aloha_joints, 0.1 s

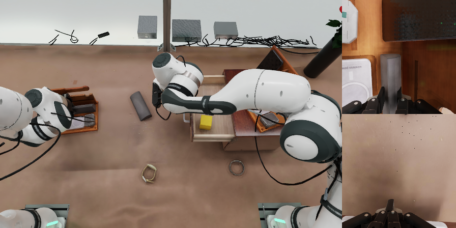R joints 28 44 25 -79 -28 106 -31, 493 -70 122, -2 -25 -97, 100 1 -2, 0. L joints -28 18 12 -145 -47 185 -68, 527 474 59, 38 5 -92, 92 13 38, 23. Camera 14 7 1021, 45 -3 -89, -1 -100 2
[-0.489, 0.322, 0.210, -2.528, -0.818, 3.227, -1.184, 0.26, 0.492, 0.762, 0.442, -1.385, -0.486, 1.850, -0.538, 0.00]

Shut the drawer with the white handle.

[-0.462, 0.325, 0.187, -2.518, -0.844, 3.216, -1.145, 0.42, 0.396, 0.603, 0.454, -1.625, -0.479, 1.944, -0.562, 0.00]
